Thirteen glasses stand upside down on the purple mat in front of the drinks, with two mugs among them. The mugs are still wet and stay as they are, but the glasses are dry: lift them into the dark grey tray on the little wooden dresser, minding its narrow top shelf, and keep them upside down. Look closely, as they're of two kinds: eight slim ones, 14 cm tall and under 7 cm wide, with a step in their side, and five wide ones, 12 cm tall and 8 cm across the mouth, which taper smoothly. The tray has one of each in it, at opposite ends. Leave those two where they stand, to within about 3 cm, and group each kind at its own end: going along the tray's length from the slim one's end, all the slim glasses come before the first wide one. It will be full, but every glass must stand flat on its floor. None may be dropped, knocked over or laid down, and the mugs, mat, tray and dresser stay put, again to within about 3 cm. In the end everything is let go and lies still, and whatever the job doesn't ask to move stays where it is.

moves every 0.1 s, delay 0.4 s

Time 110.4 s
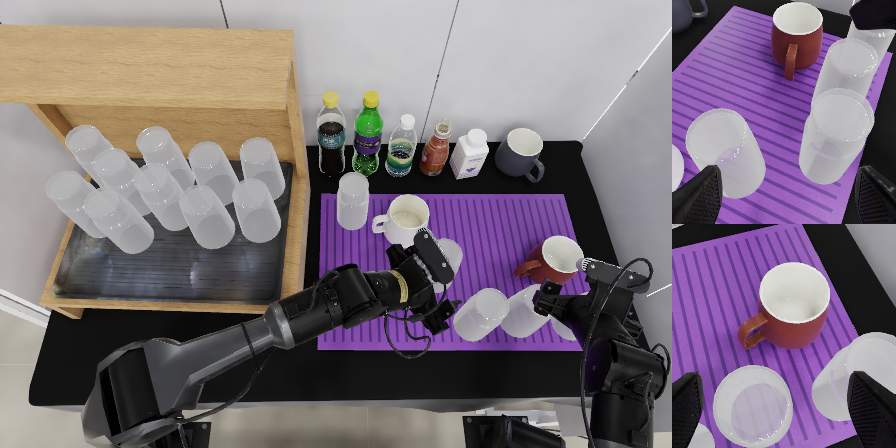C562 R598669307526572564593500463076 L546665309569565530541499409070

R513512499497505502500 L516504494
R513513499497505502500 L516504494
R513513499498505502500 L516504494501502499500
R511512499498504502500 L514504495
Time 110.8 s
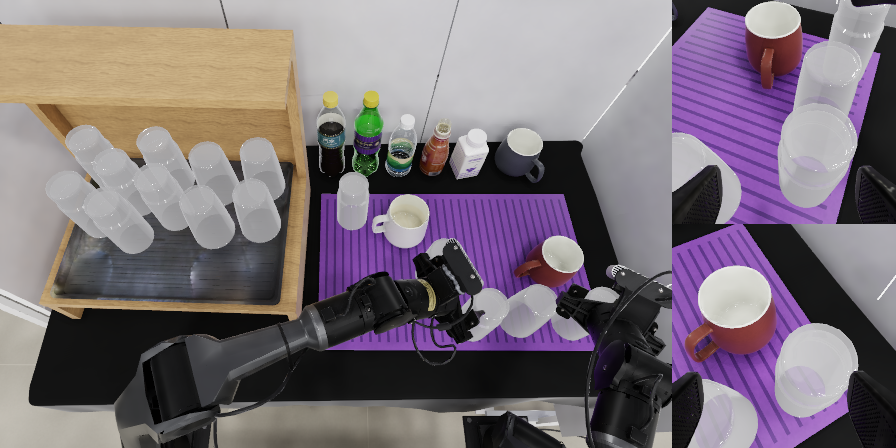C562 R607669304537571560585500448076 L555670307570566527537500407070

R510511499498504502500 L512504496
R509511499498504502500 L511503496501502499500
R509512499498504502500 L511503496
R509512499498504502500 L511503496
